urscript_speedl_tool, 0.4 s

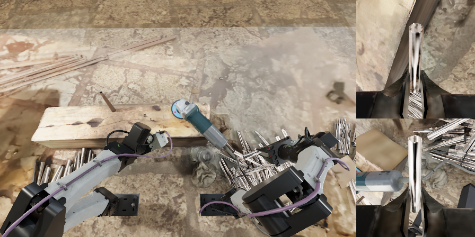R 330 719 188, -15 89 44, 36 46 -81, 15. L -180 772 228, 12 89 45, 39 37 -84, 15. Camera 808, -1 91 42, 100 1 0

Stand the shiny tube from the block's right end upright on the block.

speedl(in_tool([-0.059, -0.108, 0.008, 0.14, 0.03, -0.32]), a=5) # right
rq_move(255) # right
speedl(in_tool([0.011, -0.044, -0.029, 0.17, 0.15, -0.21]), a=5) # left
rq_move(255) # left
